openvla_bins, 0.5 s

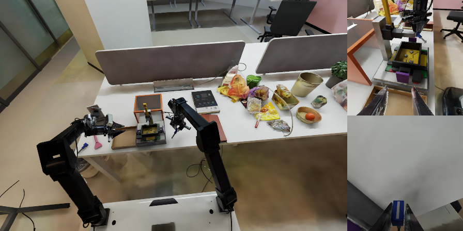R 23 94 922, -3 64 76, 84 44 -33, 14. L -306 79 840, 90 -3 44, 32 73 -61, 33. Camera 831, -3 -64 -77

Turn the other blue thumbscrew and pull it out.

132 137 143 114 130 136 0 128 128 128 128 128 128 99
